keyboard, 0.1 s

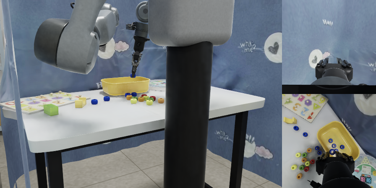R -38 173 1203, -20 98 9, 6 -8 100, 27. L -375 -35 973, -90 8 43, 43 0 90, 39. Camera 268, 0 22 98, 100 0 0

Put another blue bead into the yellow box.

R> a7 f4 w10 e1 x19
